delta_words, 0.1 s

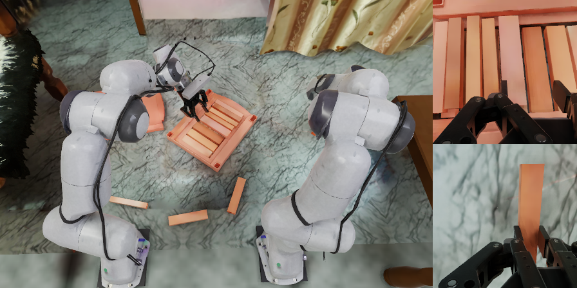R 506 1042 662, -2 100 3, -84 -3 54, 23. L -49 1024 673, 47 81 -35, -63 2 -78, 57. Camera 1114, 1 89 46, 100 -2 0

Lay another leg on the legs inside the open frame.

R left 43 up 31 near 14 tipnear 2 ccw 7 tipright 1 close 23 L left 36 up 8 near 45 tipnear 1 cw 6 tipleft 1 open 12
